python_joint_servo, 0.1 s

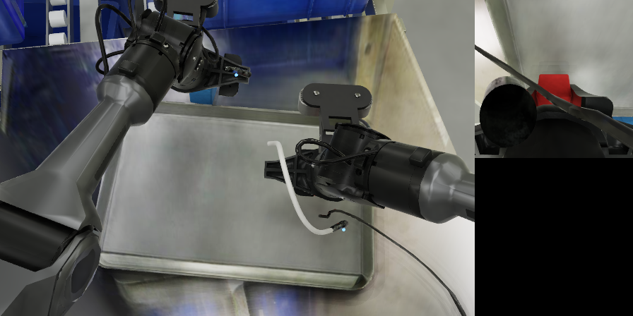R joints 41 107 -70 -30 47 71, 358 -114 53, 43 -10 -90, 21 98 -1, 38. L joints -28 141 -127 9 51 -17, 540 39 62, 50 -13 -86, 28 96 2, 85. Camera 8 54 710, 51 -7 -86, -14 -99 0
right.servo_j([0.713, 1.868, -1.227, -0.531, 0.812, 1.245])
right.gripper.move(0.038)
left.servo_j([-0.486, 2.455, -2.211, 0.165, 0.894, -0.295])
left.gripper.move(0.085)

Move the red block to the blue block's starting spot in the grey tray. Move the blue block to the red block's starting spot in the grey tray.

right.gripper.move(0.000)
left.servo_j([-0.484, 2.461, -2.259, 0.141, 0.899, -0.270])
left.gripper.move(0.086)
